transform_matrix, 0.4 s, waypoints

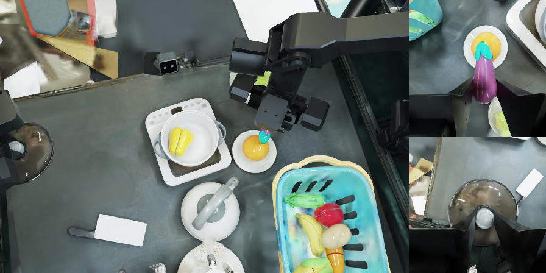R -139 -299 188, -4 22 -98, 97 22 1, 23. L -100 185 89, 19 -7 -98, -65 -76 -7, 27. Camera 119 -29 781, -30 9 -95, 27 96 1
right matrix: -0.221 0.975 -0.038 -0.139 0.950 0.224 0.216 -0.299 0.219 0.012 -0.976 0.188; gripper: 0.023
left matrix: 0.739 -0.647 0.187 -0.100 -0.646 -0.760 -0.071 0.185 0.188 -0.068 -0.980 0.089; gripper: 0.027

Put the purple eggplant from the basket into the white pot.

right gripper: 0.017
left matrix: 0.496 -0.849 0.183 -0.097 -0.858 -0.512 -0.044 0.064 0.131 -0.135 -0.982 0.127; gripper: 0.023
